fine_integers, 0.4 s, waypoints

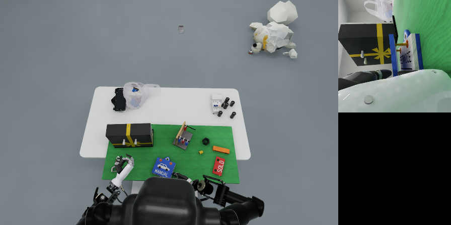R 243 -45 82, 74 66 -16, -12 -10 -99, 10, tips -55 119 183, -63 157 202, -63 120 151, -83 124 141, -103 129 132. L 304 242 229, 91 29 -31, 33 -94 9, 25, tips 36 115 188, 39 177 198, 43 126 147, 64 131 139, 85 135 132. Camera 34 -18 1286, 47 1 -88, 4 -100 1
24321,-4454,8179,-16101,7289,-6119,1027,-5491,11869,18258,-6283,15669,20174,-6315,11975,15063,-8324,12450,14077,-10343,12928,13177,30357,24173,22879,-23940,-4906,-17651,2507,3593,11464,18763,3854,17658,19820,4295,12644,14652,6441,13128,13945,8537,13485,13220

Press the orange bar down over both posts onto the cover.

24401,-7644,11382,-15548,6570,-6835,2813,-5532,11625,18381,-6290,16084,20269,-6315,11975,15063,-8324,12450,14077,-10343,12928,13177,30356,24180,22876,-23939,-4909,-17655,2951,3595,11481,18762,3855,17616,19818,4290,12643,14642,6441,13128,13945,8537,13485,13220
